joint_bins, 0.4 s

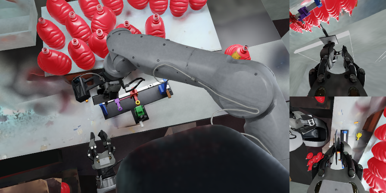R joints 31 -95 -41 -60 28 -45 43, 449 100 278, -11 38 -92, 99 11 -8, 14. L joints 112 -65 -53 -116 -75 -48 -8, 334 162 235, 99 0 14, -5 94 35, 20. Camera 163 35 1042, 31 -8 -95, -26 -97 0

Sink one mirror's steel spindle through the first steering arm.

117 119 130 158 128 114 157 0 139 114 114 128 135 143 122 44
